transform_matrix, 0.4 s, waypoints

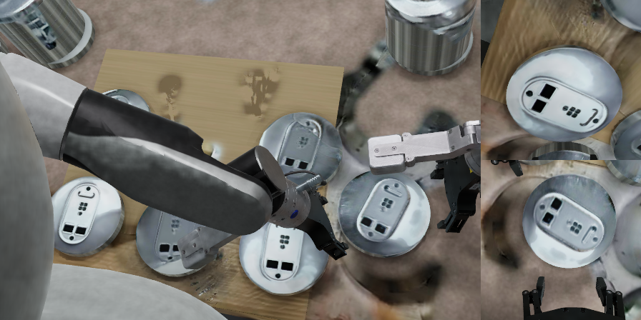R 348 -295 50, -3 25 -97, 99 14 0, 69. L 294 -138 49, 16 -31 -94, 88 47 0, 68. Camera 31 -196 869, 39 22 -89, 15 -97 -18
right matrix: -0.134 0.990 -0.033 0.348 0.958 0.138 0.250 -0.295 0.252 0.001 -0.968 0.050; gripper: 0.069
left matrix: -0.439 0.884 0.162 0.294 0.829 0.468 -0.306 -0.138 -0.346 0.000 -0.938 0.049; gripper: 0.068

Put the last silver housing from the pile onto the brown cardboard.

right matrix: -0.137 0.990 -0.030 0.347 0.958 0.140 0.250 -0.286 0.251 0.006 -0.968 0.015
left matrix: -0.442 0.882 0.162 0.301 0.828 0.471 -0.304 -0.148 -0.344 0.000 -0.939 0.013; gripper: 0.069
